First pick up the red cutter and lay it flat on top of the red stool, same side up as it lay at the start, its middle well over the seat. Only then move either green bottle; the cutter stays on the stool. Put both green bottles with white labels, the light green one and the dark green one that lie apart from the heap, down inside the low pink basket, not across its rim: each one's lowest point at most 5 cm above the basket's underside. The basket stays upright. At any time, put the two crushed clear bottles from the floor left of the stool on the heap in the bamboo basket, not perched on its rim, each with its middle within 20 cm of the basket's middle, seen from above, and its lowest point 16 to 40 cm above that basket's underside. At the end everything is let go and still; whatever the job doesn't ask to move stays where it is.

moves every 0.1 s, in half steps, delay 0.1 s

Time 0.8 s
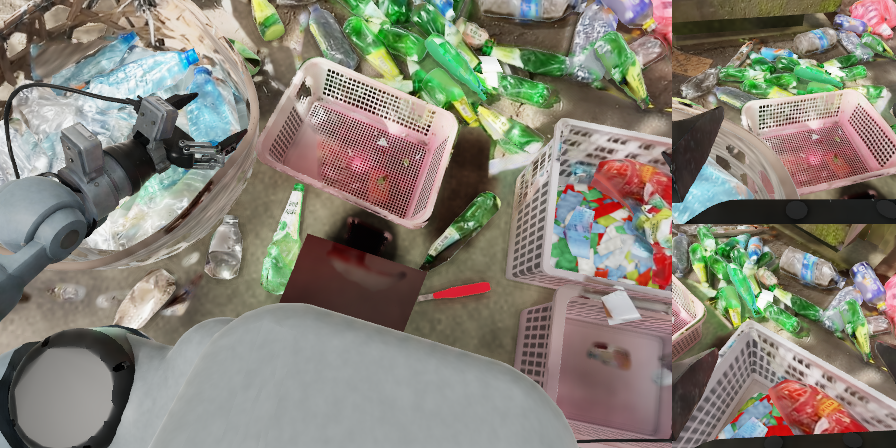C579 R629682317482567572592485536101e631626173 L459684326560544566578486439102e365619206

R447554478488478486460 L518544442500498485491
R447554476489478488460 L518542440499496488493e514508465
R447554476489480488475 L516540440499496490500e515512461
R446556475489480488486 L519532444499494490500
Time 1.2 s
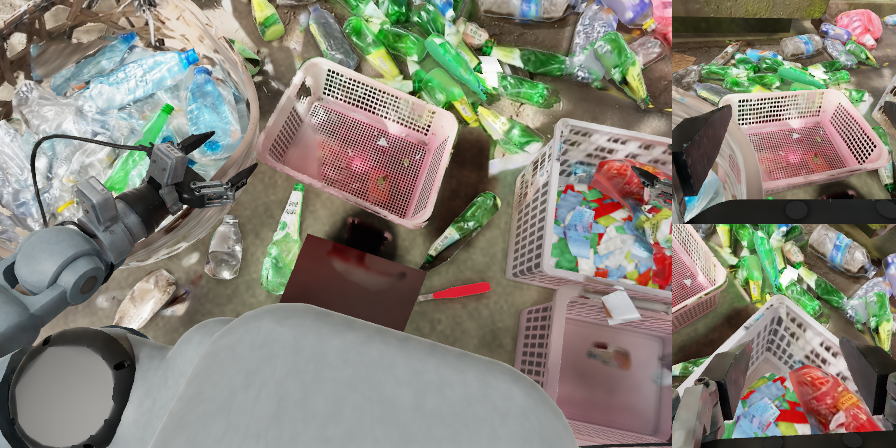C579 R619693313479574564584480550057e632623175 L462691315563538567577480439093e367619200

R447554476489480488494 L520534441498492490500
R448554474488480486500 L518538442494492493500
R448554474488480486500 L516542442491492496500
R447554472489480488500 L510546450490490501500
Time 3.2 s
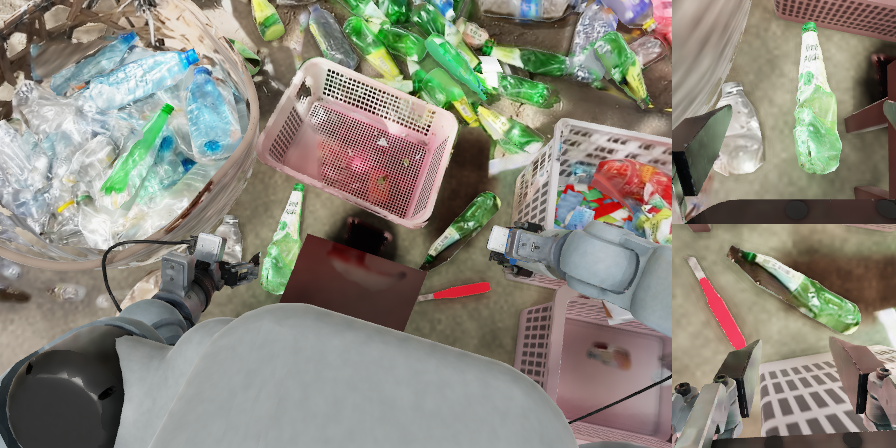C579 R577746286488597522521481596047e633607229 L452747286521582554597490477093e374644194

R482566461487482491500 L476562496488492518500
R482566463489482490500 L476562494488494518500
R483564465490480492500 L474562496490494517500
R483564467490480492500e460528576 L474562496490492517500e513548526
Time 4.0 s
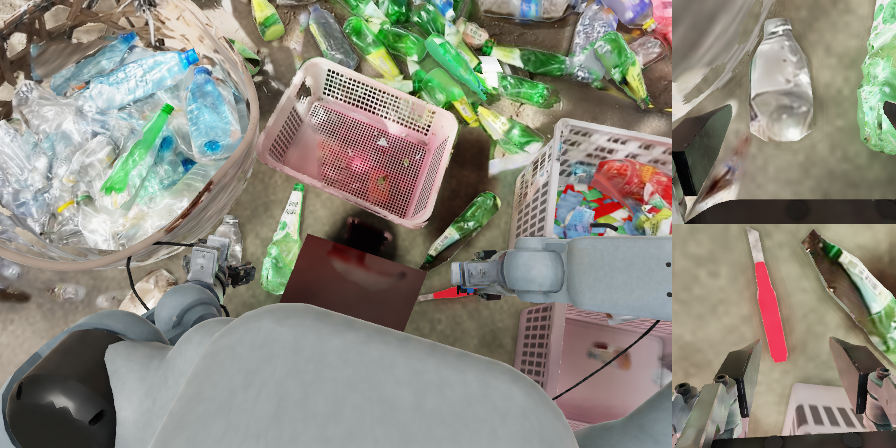C579 R570769274495600507496493600047e620617256 L442769284497590543599510486093e381663199

R493544481493488496500e459522550 L484540500494496508500e500524533
R499526490495494497500e465506540 L491524498497498505500e489510538
R503522495497494497500 L493520504497500505500
R505522497497494497500 L494522501
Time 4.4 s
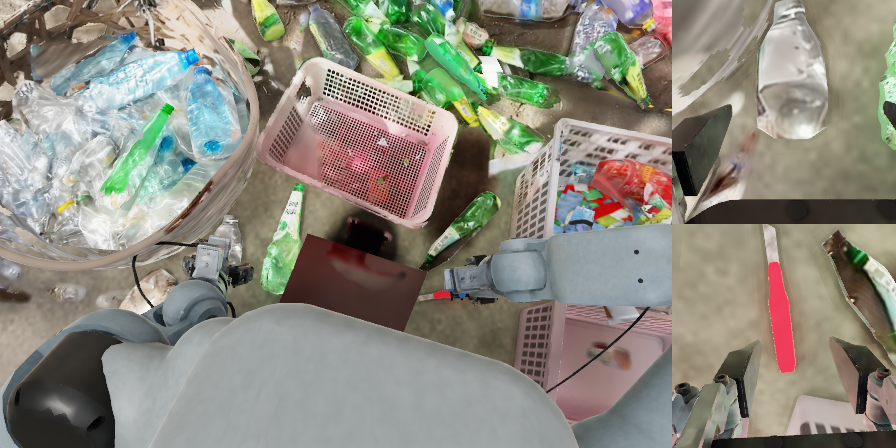C579 R569776272497600503489497599047e614620264 L439775284492592540598514487093e381666203

R501524496497494497500 L493520504497500503500e497512528
R501520496497496497500e471506530 L496518499497500503500e492508533
R501516496498496499500e467502531 L495514505499500504500
R504514499500494498500 L497514503
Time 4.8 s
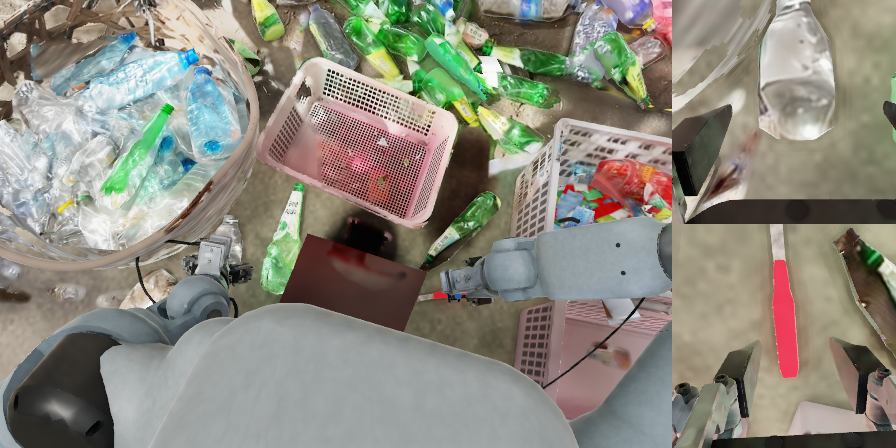C579 R568780271498600501485499599047e609623268 L438779284490592538598516487093e380668208

R506514500 L498514500497500503500
R501516498498496499500 L498514499e495506528
R501512498e474502521 L498510500e490500534
R502506500e480498518 L497506503
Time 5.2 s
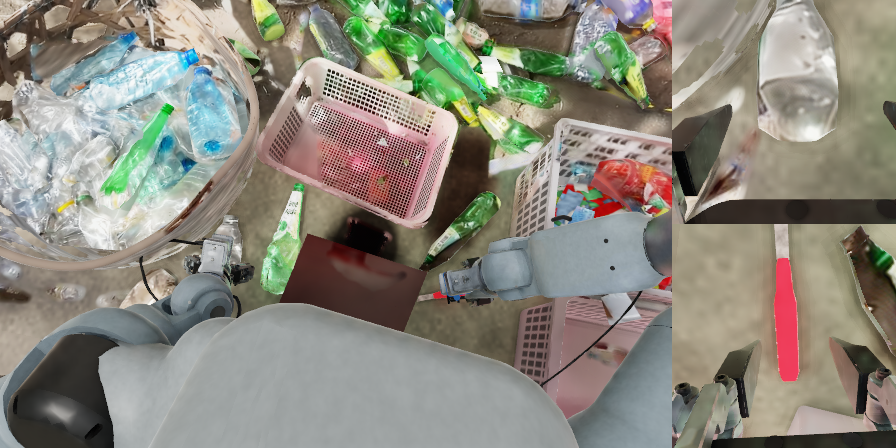C579 R568782271499600500483500599047e606624271 L438781284489592536598517487093e381669210

R506502500
R504500501
hold
hold
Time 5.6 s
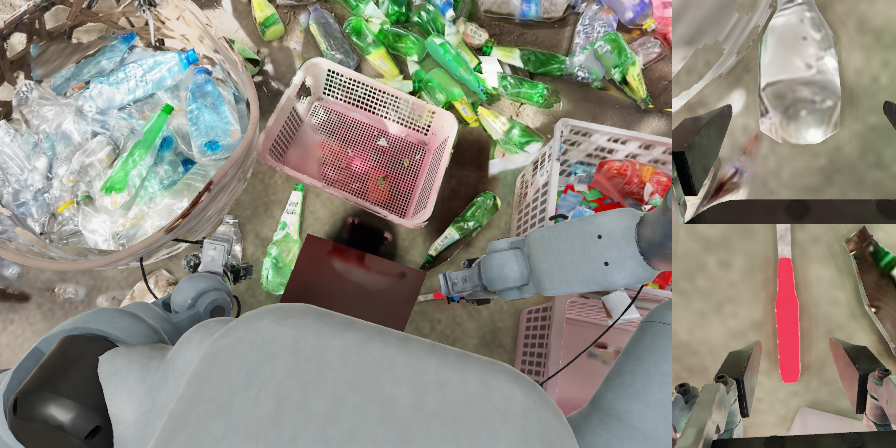C579 R569783270499600500482500598047e604624272 L438781285489592536598517487093e380669212

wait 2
R510522499 L495522503498496500500
R520546499 L491544506
R526560496500502498500 L489556507498496500500
R522560497 L487556507499496502500
R514556497e476544510 L489552507
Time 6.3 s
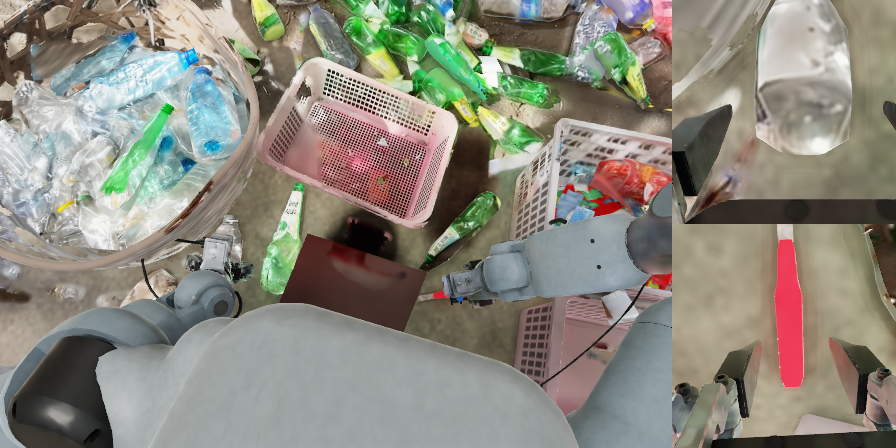C579 R572791270500600500483500599047e603630272 L436790286487593535598517489093e382672213

R508552500e472542511 L493546506e511518518
R506542499 L493536504e505512519
R506532499 L495528503
R501518498500500500460 L496516501500500500460
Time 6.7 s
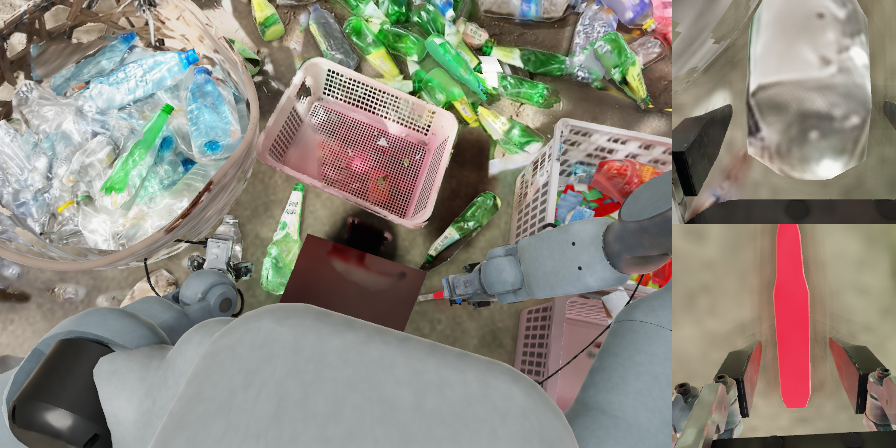C579 R574800270500600500483500599047e600637273 L435798287487593535598518490093e385676216

R500506500500500500460 L500506500500500500460
R498502500500500500463 L504500499500500500460
R498500500500500500478 L504500501500500500460
R498500500500500500478 L504500501500500500460
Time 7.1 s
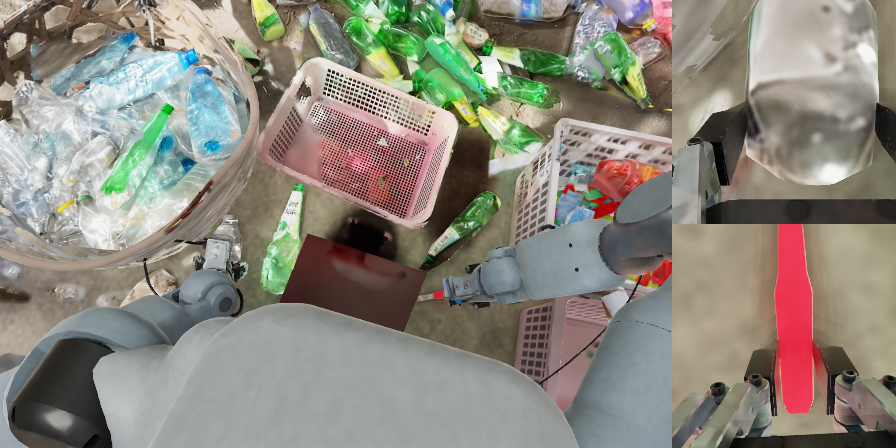C579 R574801270500600500483500599022e599638273 L434799287486593535598518491071e385676216

R498500499500500500478 L504500501502500500460
R498478499 L505478497
R498454500 L508454492
R498426500 L513426493
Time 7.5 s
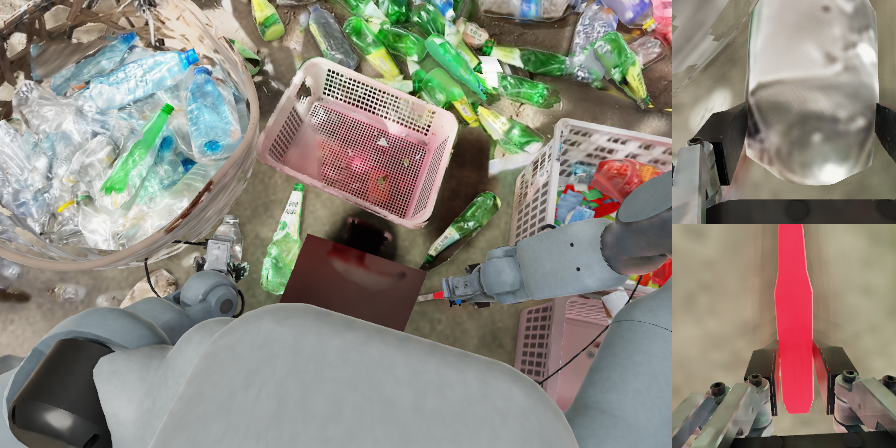C579 R574799270500600500483500599022e600636273 L435797286486593535598518491071e384675215

R500412498 L517412496
R499402496e513408501 L519404493
R499400496e512404497 L521400493e468462506
R499438496 L514436497e478474510
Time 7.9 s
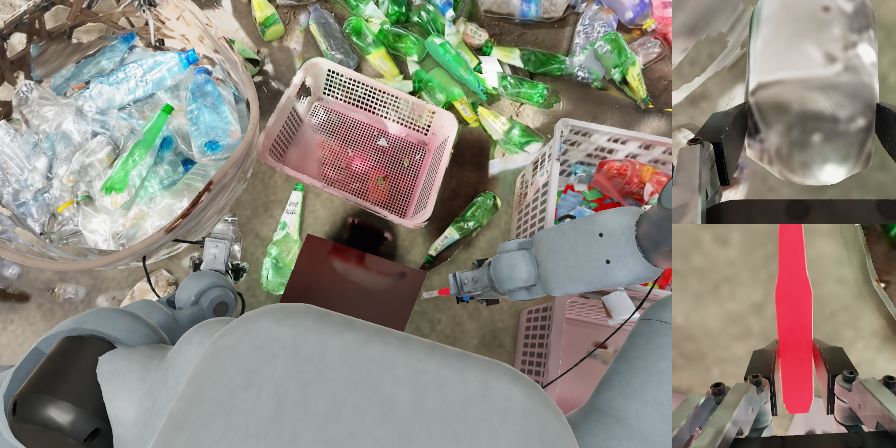C579 R574782271500600500483500599022e603622274 L437780284486593534598518491071e380670214

R499478496 L510474506
R500498494 L500496502
R501500496
R501500496 L499498502
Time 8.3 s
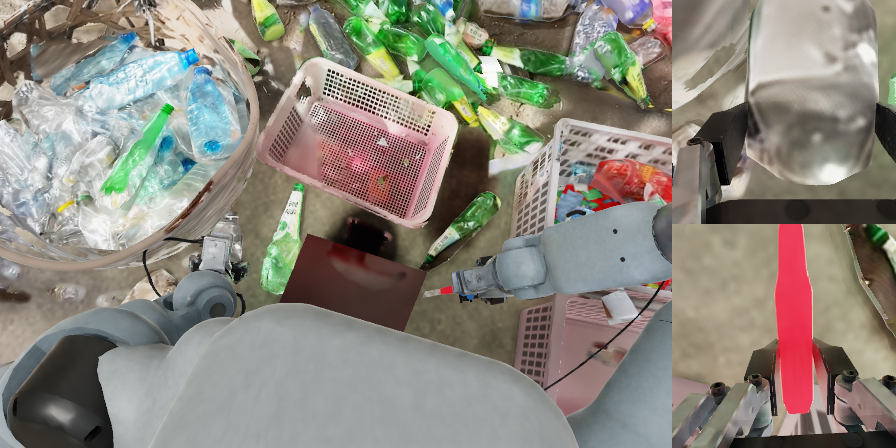C579 R574777271500600500483500599022e604615273 L439775284487593535598518491071e378667215

R501500496 L499498502
R501500496
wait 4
R505476488500508502490 L524466504493506498490
R511454479499514504490 L550432508488512495490
R514442476500518506490 L568404524489516490490
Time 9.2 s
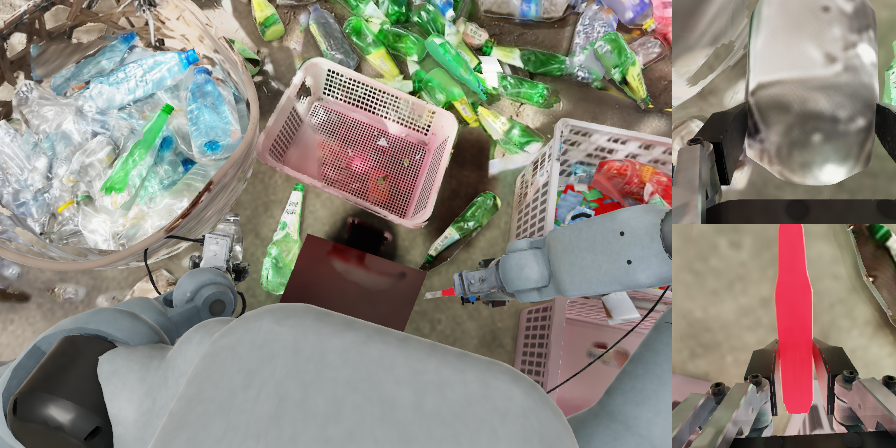C579 R575774268499600500487500599022e606613271 L441771283487594531598517487071e377667217

R512440476500518506490 L566400524489516488490e481490571
R505448480500516506490 L554410527491512488490e476482583
R498458484499514504490 L544422528493510489490
R495462487499512504490 L540430521493510489490
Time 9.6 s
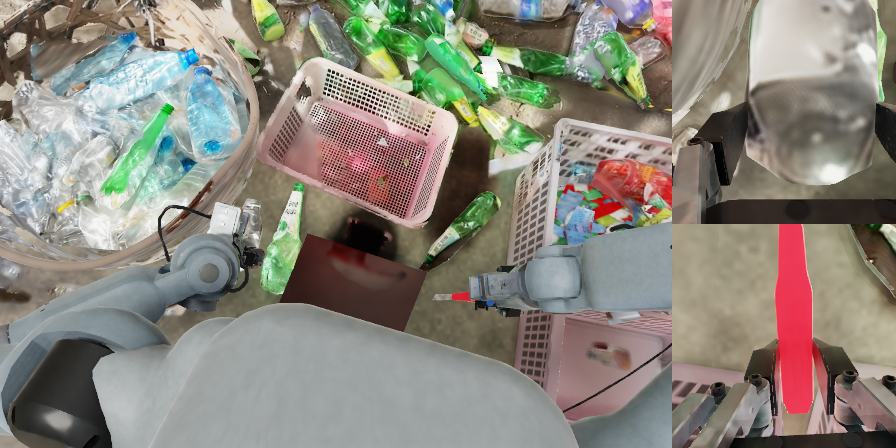C579 R577763264495600499499500600022e613603263 L452754286497597523597509477071e375665228

R496476493499508502490 L523456519497506495490e488482557
R491480496499508502490 L523456519497504495490e487476569
R484478496500510502490 L529448517492506492490
R478474495500512502490 L537434526491506490490
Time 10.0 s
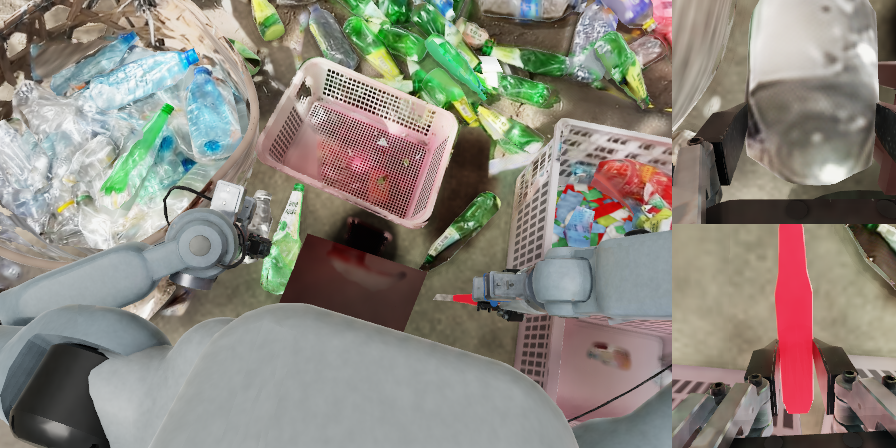C579 R576758262494600499506502600022e615599259 L457744288503598517596502473071e373662238

R483482498500508502490 L520456524497504495490e495478555
R482488503500508502490 L519454526499502494490e489462561
R480488501500510500490 L519444520492502494490
R473486501500510502490 L522432531496502491490
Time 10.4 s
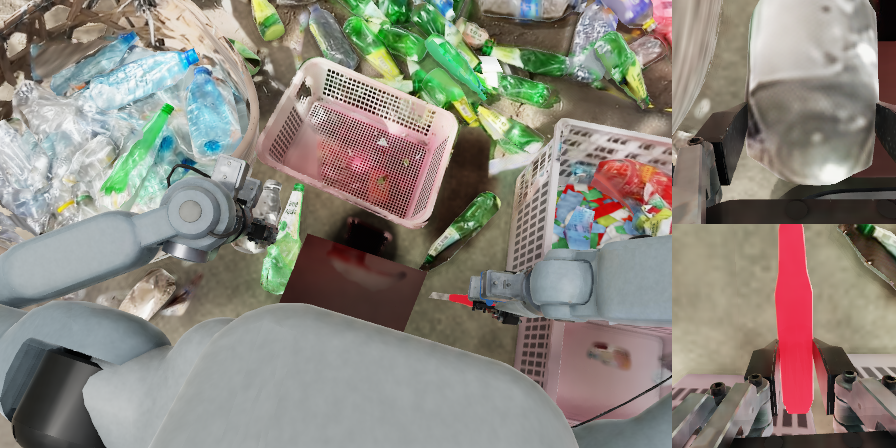C579 R573755260493600498514503599022e616598257 L462734292508599512596496472071e372658249

R480490503 L515456527499502494490e492462543
R481494505500506500490e490496511 L506454525499500496490e489448544
R476494504500508500490e486498518 L503442522497498495490
R469492502500508500490 L503430534499496494490
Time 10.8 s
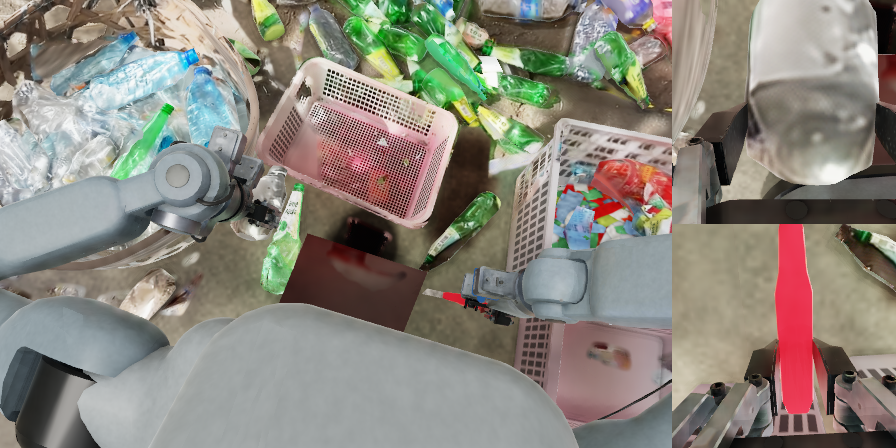C579 R569754260493600498520503598022e616598257 L465723296512599508595491472071e371650257

R481496499 L502454524
R478496502500504502490 L490458527503496497490e483428515
R476496502502508500490e481498521 L480448526501494498490e473398509
R469496502502510500490e474498529 L470440537504492499490
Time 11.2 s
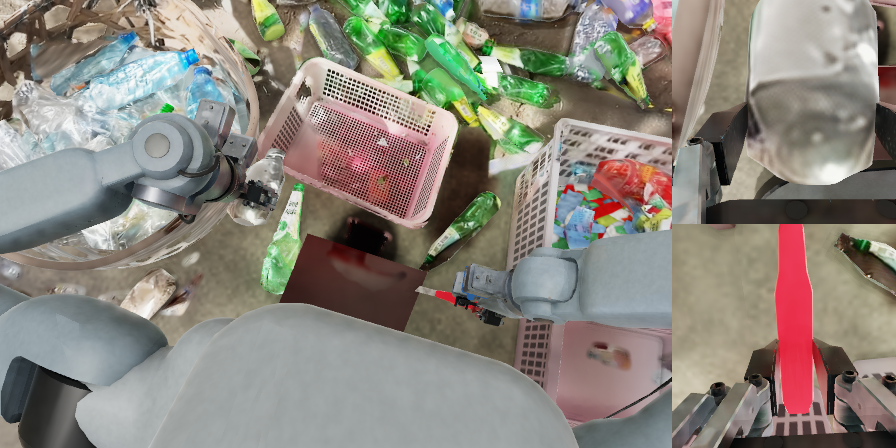C579 R565753260493600499526503597022e615598259 L464713300515599508596488474071e368640261

R465498499500510500490 L465448534506490499490
R459498500500512500490 L451454535509488502490
R469498502500506502490 L466474521505492503490
R467500500500506502490e472500530 L463486516503494505490
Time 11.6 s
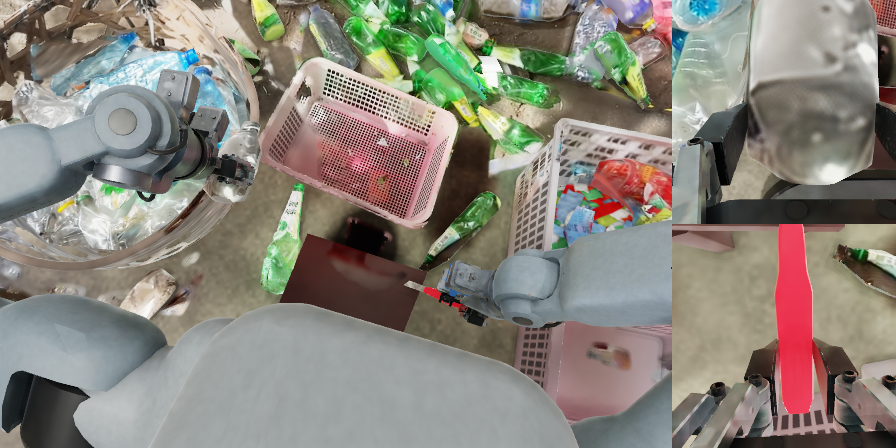C579 R559752260494600499533503594022e612600263 L456703307514598513597489480071e364618258

R465500501500512500490e464502538 L449488519501490506490
R458500498500512498490 L430492524502486510490
R454500499500514500490 L429498522502486508490e514392474
R451500500500514500490 L428504518502486510490e519398477
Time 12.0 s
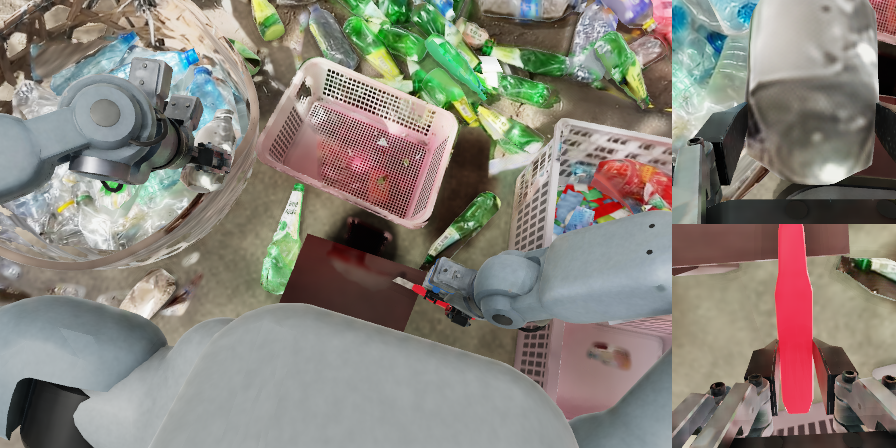C579 R553752260495600500542503591022e607601268 L446700311509598516599493487071e364603254

R454498499500514500490e461508535 L423510515503486512490
R453498502500512500490e454502539 L429514512500486508490
R459498502500512500490 L427514512500486508490
R455498503500514500490 L425514515502486508490e520446489
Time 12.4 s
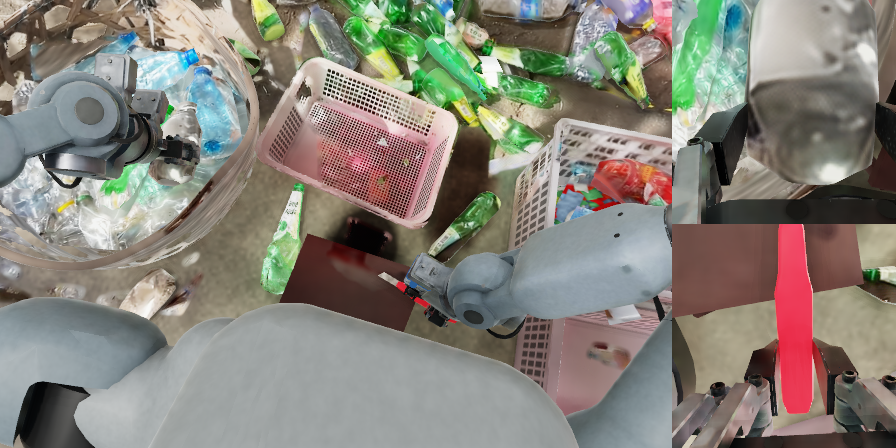C579 R545752259496600499552503585022e602605273 L432702314501598519600500496071e368587249

R453498504500514500490 L426516511501486506490e523444492
R452498504500514500490 L424520509500486508490
R453498504502514500490 L426522509500486508490
R454498506502514501490 L430522510501486506490
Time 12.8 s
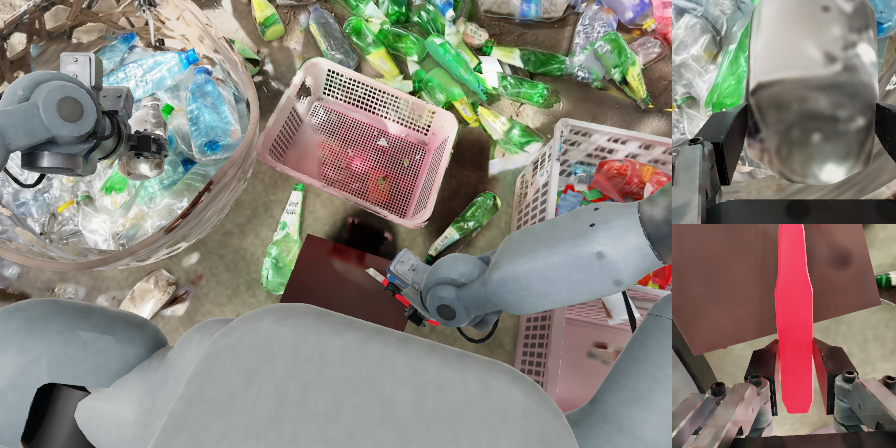C579 R537752259497600499561503579022e598609276 L418705316494598520600505505071e371579247

R453498502500514502490 L428522510503484503490e515472500
R453498502502516500490 L428522510503484503490e516472504
R452498504502516500490 L423524507501486506490
R453498502500514500490e491544506 L428526508503488503490
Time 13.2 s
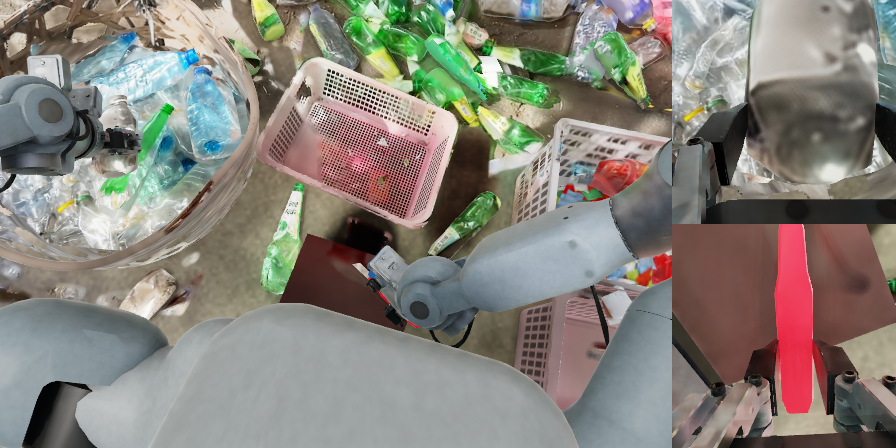C579 R528751259498600500570502571022e595615279 L405709319490597522599507514071e373575247

R454498506502514500490e495546503 L426524511503486503490
R453500502500516502490 L426524509503486503490
R451498502500514502490 L429524512505488503490
R456498505502516500490 L430526508505488503490
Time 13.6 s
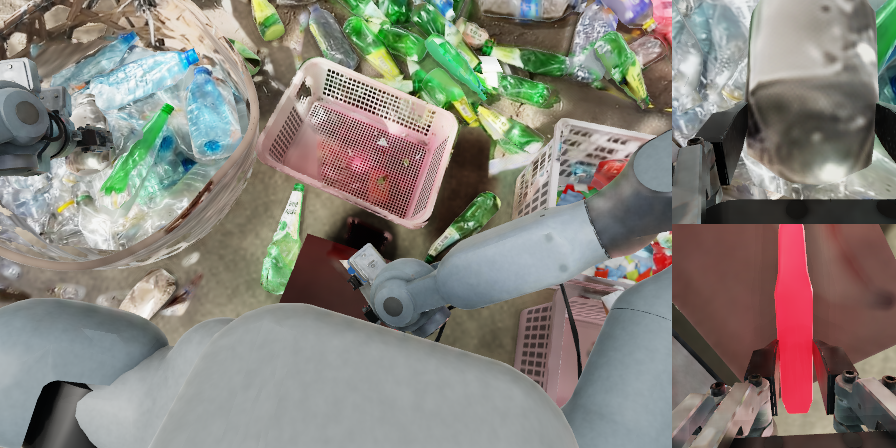C579 R520751258498600500577501563022e592623281 L391713321486596524597509522071e373575248

R454498506502516500490 L428524508502486501490e503500512
R459500502500518498490 L430526508502486501490e502502516
R464500503500520498490 L426524509505488503490
R479512505500512500490e490532501 L433532505505488503490
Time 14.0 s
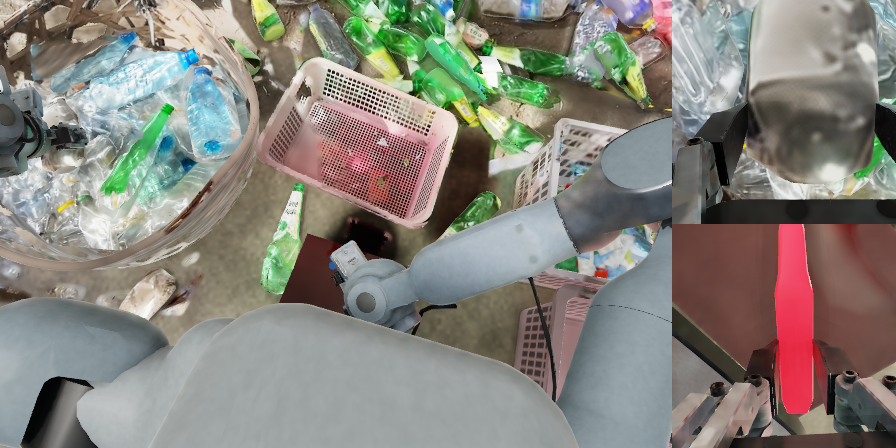C579 R513751258500600500585500553023e587628283 L378718324483595526595509531071e373575250

R491522504 L441536505504486501490
R499520504502504500490 L461528502502490500490
R500518502 L479528499502494501490
R499516502 L494534500502494500490
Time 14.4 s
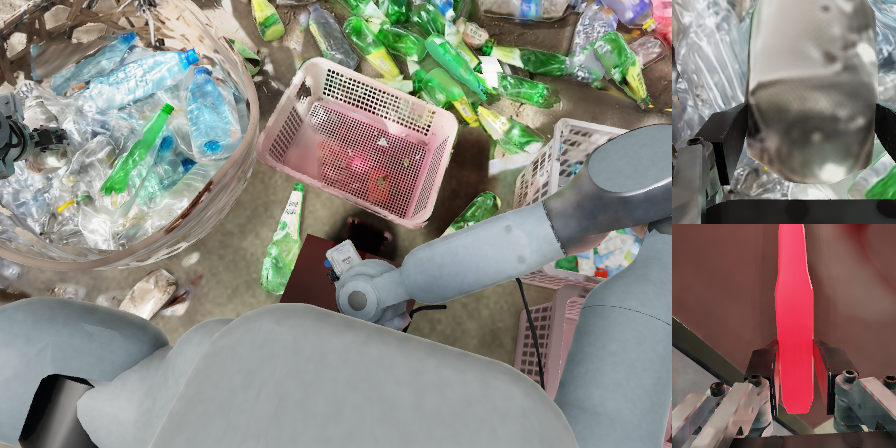C579 R511754258500600500587500549023e585632283 L368723325479594527592509538071e372579251

R500514502 L500538494
R499510502 L496528499500496500490
R499508502 L496520499
R497508503 L500518498
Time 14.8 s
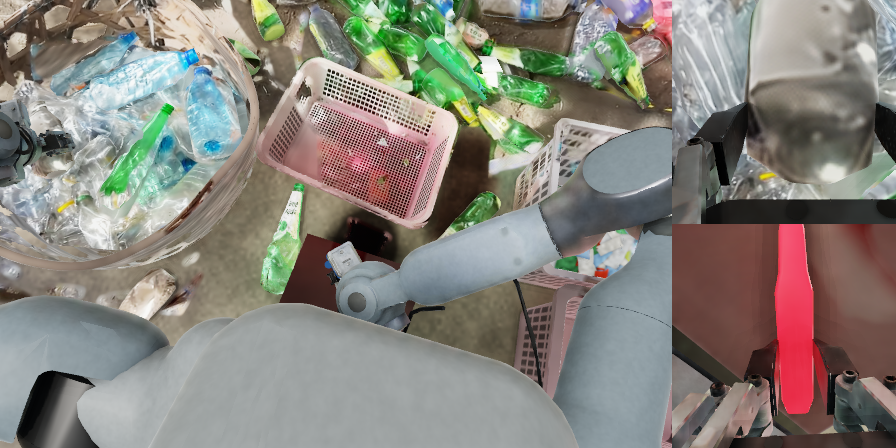C579 R511756258500600501587499549023e585634283 L368729325479594527591509540071e370584253

R499508504 L498516499
R499508502 L500516498
R499508502 L498516499
R499508502 L498518499
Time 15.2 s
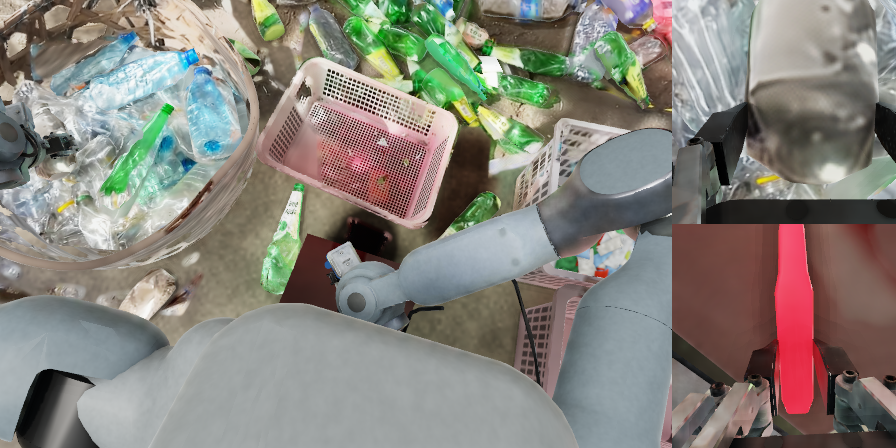C579 R511757258500600501587499549023e585635283 L368731325479594527591509540071e369586254

R499506502e491496504 L498514499
R499504502500500500514e493494504 L500508498500498500522
R499500504500500500514 L498504499500498500522
R500500506500500500512 L500504498500500500519
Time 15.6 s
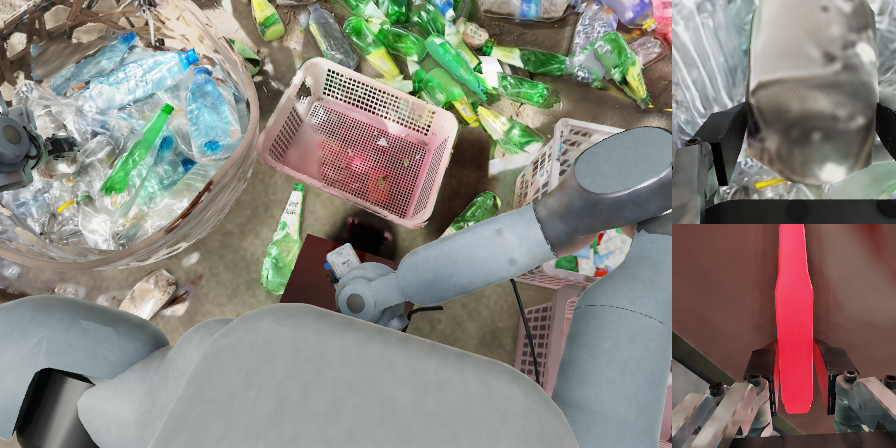C579 R511758258500600500587500549027e584634283 L367733325478594527591509540079e369588254

R500500506 L501504498500500498506
R500500506 L501504498
hold
hold
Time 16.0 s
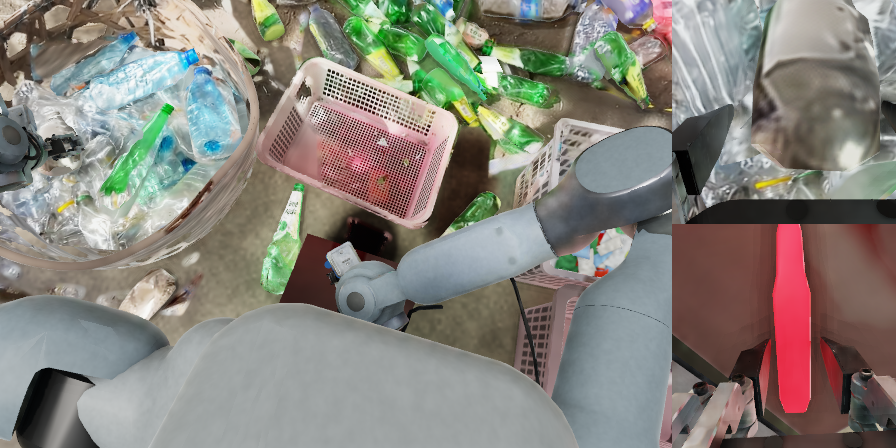C579 R511758258500600500587500549035e584634283 L367733325479594527591509540091e369587254

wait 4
R500478500 L505466497
R500456500 L511432493
R500460502501488504500 L513418484502510501500
R505478505500478508500 L518430473502518500500
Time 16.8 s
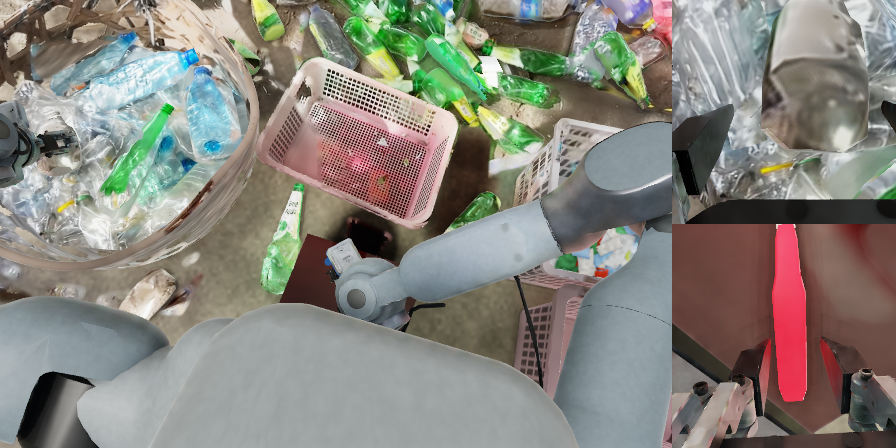C579 R511753259500600500586500550035e585631283 L368725324479594528591508540091e371581252

R509492504499484504500 L511458470500514500500
R524494512499484504500 L510474458500512500500e530450488
R530494521498476507500 L514480443500514500500e536446487
R545496532499476504500 L510480427498514500500
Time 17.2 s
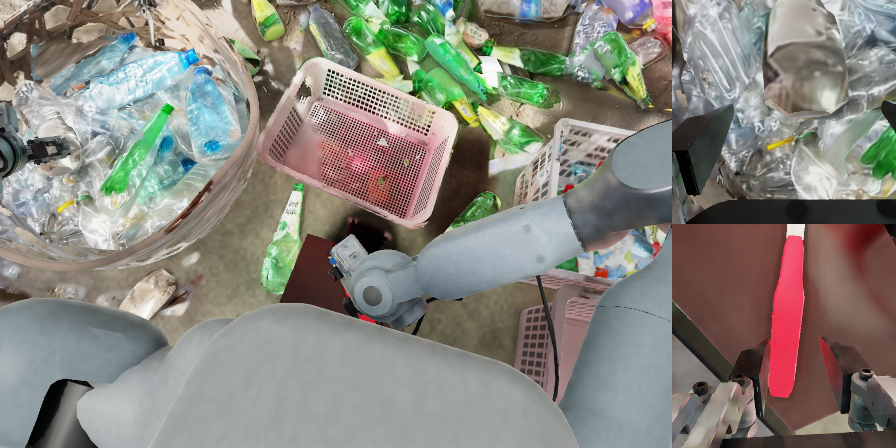C579 R513751261494600499578505563035e589625282 L371716317483593531595507530091e377568247

R546498534501478504500 L514484426500514500500
R548502533500480502500 L513480429500516500511
R546504534500480500500 L514480426500516498511
R544506536500478502500e498452499 L511480429500514498508
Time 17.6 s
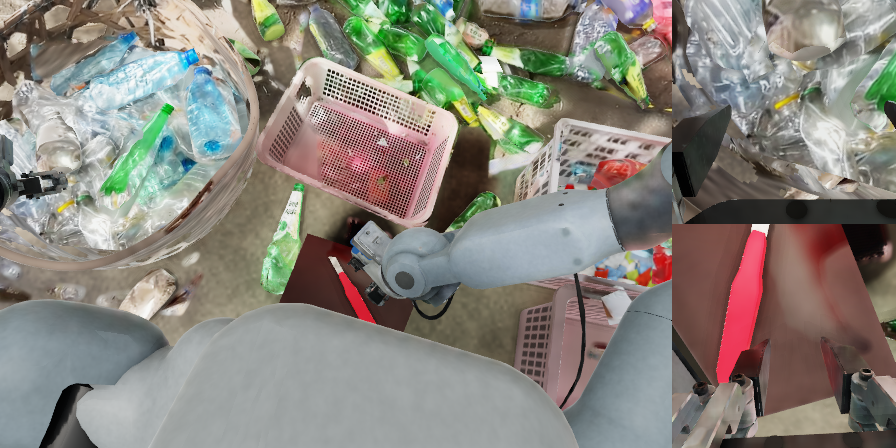C579 R521750268491600498566508575035e596616278 L373713304487593533598507519097e384559243

R544508536502476501500e488448503 L512482427498514499500
R549510539502476500500 L513482429498516499500
R544510536502478500500 L513484429500516498500e539468498
R545510540502478500538e483464504 L515488428498514500500e534472506
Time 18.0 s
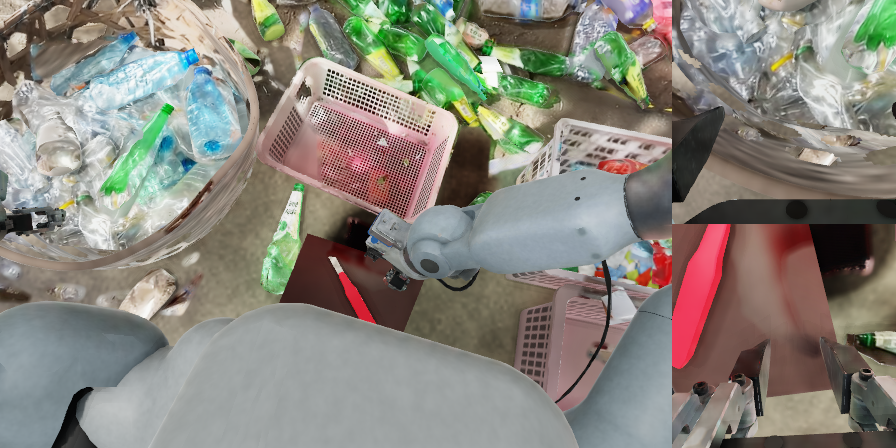C579 R528752275489599497551509586035e596608278 L376709291493594534600505507101e391551240

R544510536500478500538e475462508 L515492422496514501500
R547508540502478500528 L519496427498516500500
R547508538502478500510 L516500426499516502500
R546508534500476500500 L519514429497516503500
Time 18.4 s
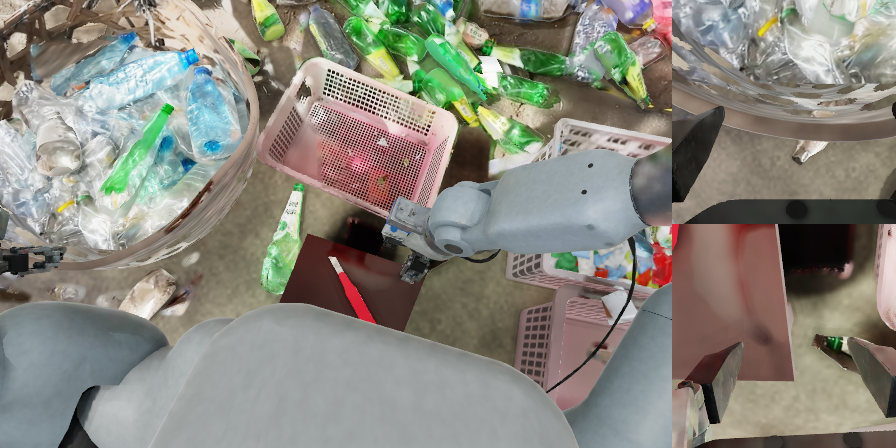C579 R536753282488599495536509593072e593602278 L379707277496594534600506495101e395548240

R546510536500476500500 L516524432497514503500
R546512536500478500500 L516540442499514502500
R546514534500478502500e509506496 L514552449499514504500e450548531
R545520532500476500500e515516494 L516560459499514502500e442560531
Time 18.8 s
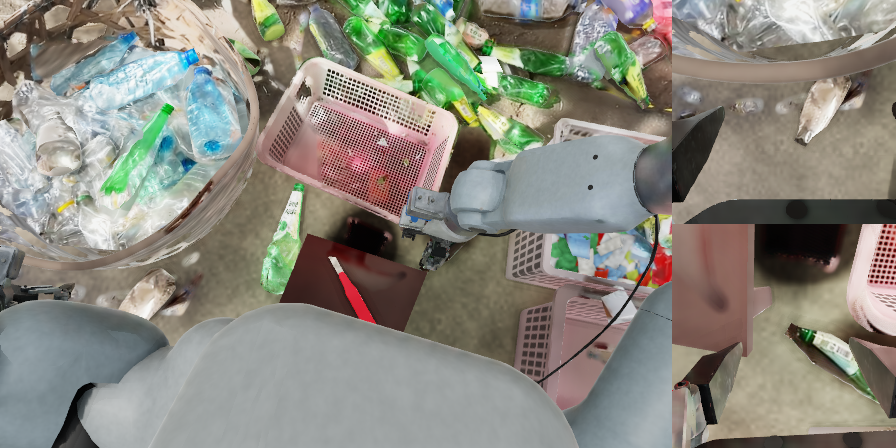C579 R544755288488599493518509598073e592600279 L382713265497594534598509483101e391552244

R542524528500478500500 L512562466499514502500
R538526527500476500500 L510564475501514504500
R542528526500476500500 L512564481503512503500
R540530527500476498500e510532499 L513566484502512501500
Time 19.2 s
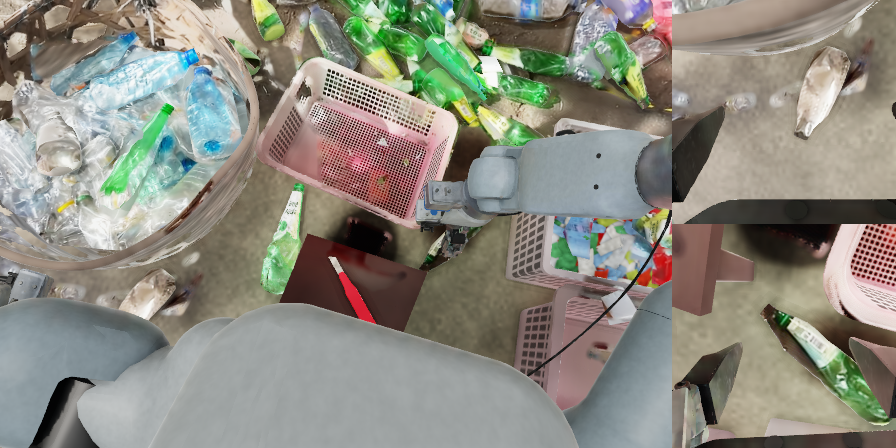C579 R551759294488599491500509600073e593603279 L384726259498594534596512473101e379567249

R541532525501478498500e516536496 L511566487502514501500
R532532527502480501500 L510568491502516501500
R533530525500476500500 L508568492502516501500
R541532523500476498500 L505568495502516501500
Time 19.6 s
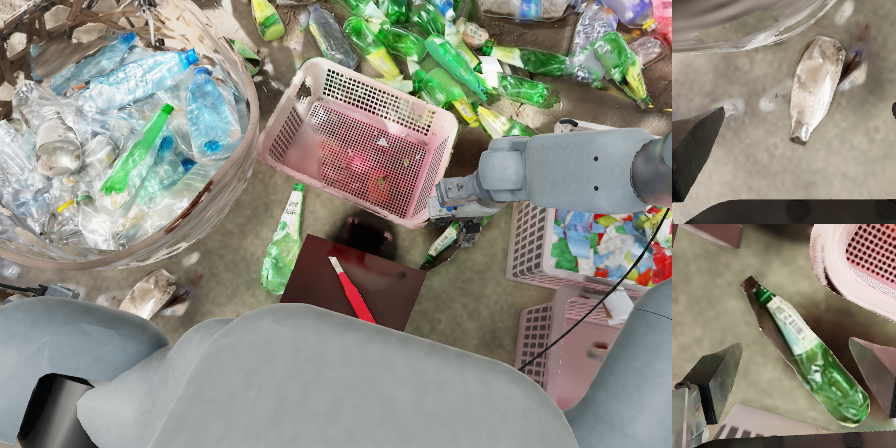C579 R558765300490599490483508598073e594608279 L387740256501593536592513464101e370584252

R539532525500476498500e510538498 L503568495502516501500
R541532523500476498500e515542494 L502570500502516501500
R534530527500478502500 L502570500500516502500
R534530527500476500500 L501568504501516504500
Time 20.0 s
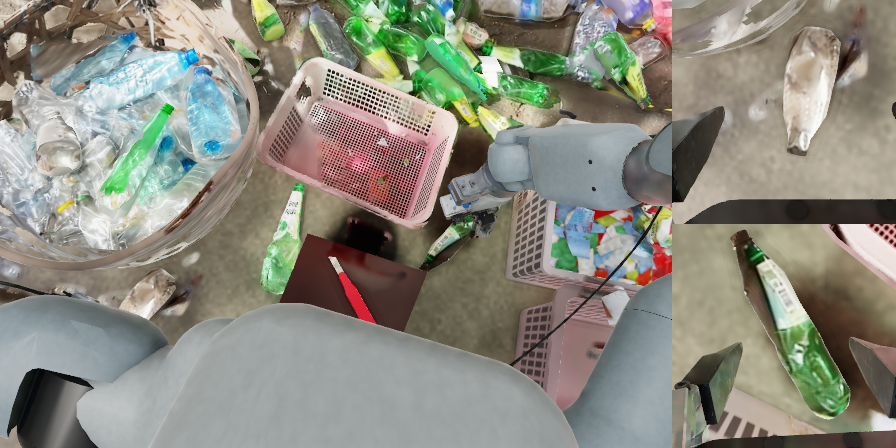C579 R566770305493599488465509593073e594615280 L389754255504593537588514454101e365600255

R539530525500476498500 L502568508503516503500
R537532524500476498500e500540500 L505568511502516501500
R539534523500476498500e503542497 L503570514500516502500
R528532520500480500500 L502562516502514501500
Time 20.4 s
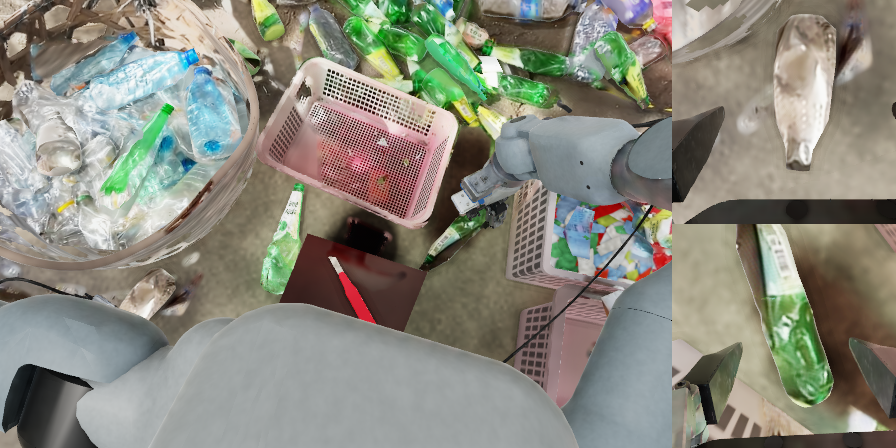C579 R573776310496599487449509585073e592621281 L390768256507593537582516445101e364615257

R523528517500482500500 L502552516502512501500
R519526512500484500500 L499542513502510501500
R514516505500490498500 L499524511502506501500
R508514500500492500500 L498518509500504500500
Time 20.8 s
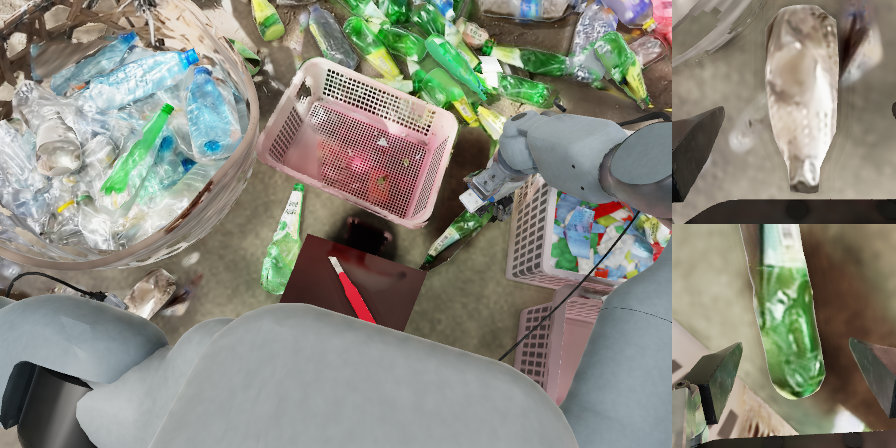C579 R578781313497599487439509579073e591627281 L390778257509593537577517439101e365624259

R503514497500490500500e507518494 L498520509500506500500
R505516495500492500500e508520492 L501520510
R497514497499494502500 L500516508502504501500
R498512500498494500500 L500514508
